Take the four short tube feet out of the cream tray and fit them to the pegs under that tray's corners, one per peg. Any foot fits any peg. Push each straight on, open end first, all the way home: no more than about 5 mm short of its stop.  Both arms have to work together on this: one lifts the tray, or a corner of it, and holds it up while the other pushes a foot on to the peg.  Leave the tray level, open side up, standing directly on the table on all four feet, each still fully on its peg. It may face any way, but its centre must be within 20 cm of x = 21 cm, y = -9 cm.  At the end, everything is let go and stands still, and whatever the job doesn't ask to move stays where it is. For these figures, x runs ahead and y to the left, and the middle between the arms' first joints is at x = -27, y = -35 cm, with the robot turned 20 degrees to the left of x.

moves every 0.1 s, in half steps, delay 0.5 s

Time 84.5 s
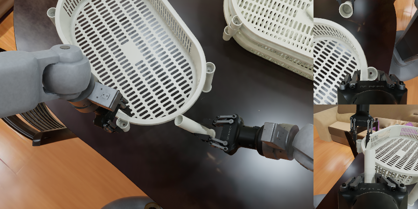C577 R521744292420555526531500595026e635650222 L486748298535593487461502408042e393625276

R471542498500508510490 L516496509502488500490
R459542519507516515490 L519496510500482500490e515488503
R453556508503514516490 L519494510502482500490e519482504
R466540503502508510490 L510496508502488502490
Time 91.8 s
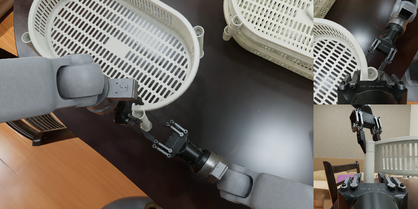C577 R493759301418490556557497582043e619708230 L494745304538593501494503400042e404613276

R543500471 L501552494502504508490
R531498481 L501546494502504508490
R523496483 L500550500504502507490
R523498483 L500550492502504508490
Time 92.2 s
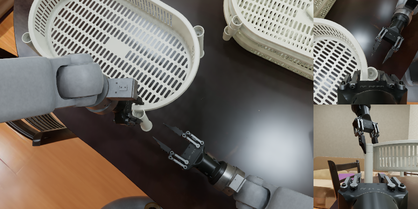C577 R502758294418490556556497583043e624706217 L494747305537593502493504400042e407614277

R516498488 L499532496501502506490
R507498494 L500524500
L500524500501500504490
Re492510481 L501524496e523510512
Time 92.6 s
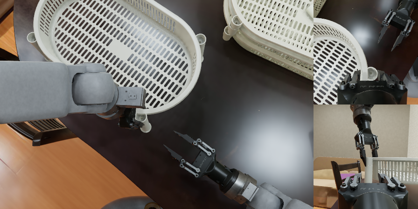C577 R508757289418490556556497583043e625705205 L495756304533595503491506401042e412616282

Re491512477 L500520498
L498520498500502502490
L498514500
L500512500
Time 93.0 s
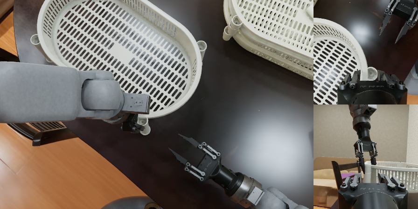C577 R511757288418491556557498582043e625705199 L495763303529596503489506401042e417620285

Re490512482 L500514500
Re489512478 L500518498
L500512500500500502522
L498506500500500502522
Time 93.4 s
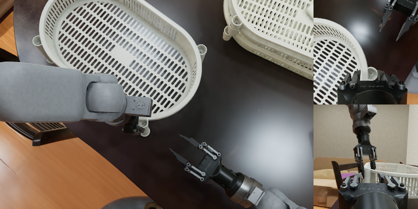C577 R511757287418491556557497582043e624706196 L495766303528596503488507401042e419621287

L498502500498500500519
L497502496498500500506
L498502498
L497504496
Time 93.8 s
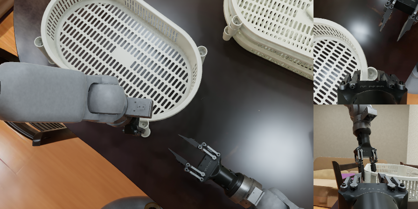C577 R511757287418491556557498582043e623708194 L495768303528596503488507401043e420623288

L497504495
L497504495
L497504495
L497504495
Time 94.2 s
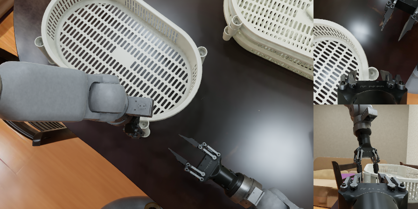C577 R511757287418490556557498582043e623708194 L496768304528596503488507401062e421623288

L497504495
L497504495
L499502494
L499502496
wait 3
L500472500
L500442500
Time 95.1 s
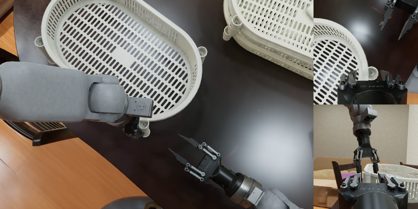C577 R511757287418490556557498582043e623708194 L495768303528596503488507401062e420622287

L501408504
L498390500
L496406501
L496432501
L498468498
L500488502e506486491
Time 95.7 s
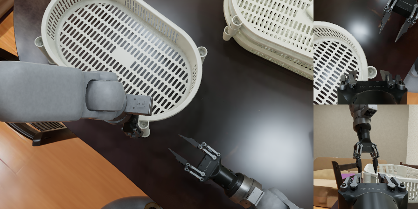C577 R511757287418490556557498582043e623708194 L495758303527596502488506401062e418616283

Le507492496
hold
hold
hold
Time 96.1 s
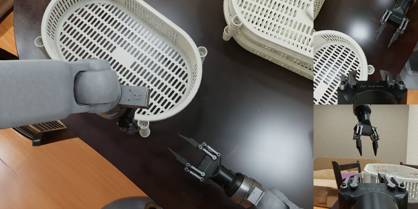C577 R511757287418490556557498582043e623708194 L494744303528596503488507401062e414607276

hold
hold
hold
hold
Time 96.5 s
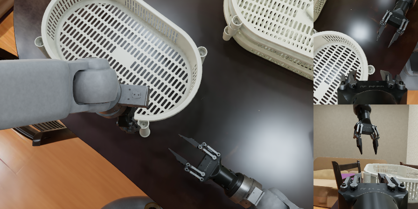C577 R511757287418490556557498582043e623708194 L494744303528596503488506401062e414606275

hold
hold
hold
hold
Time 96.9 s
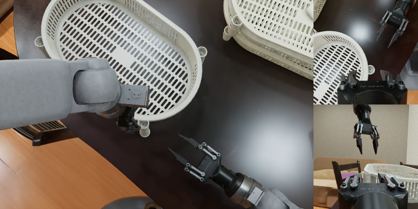C577 R511757287418490556557498582043e623708194 L494744303528596503488506401062e414606275

hold
hold
hold
hold
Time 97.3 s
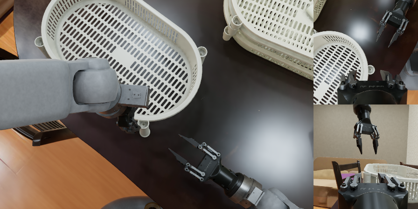C577 R511757287418490556557498582043e623708194 L494744303528596503488506401062e414606275

done
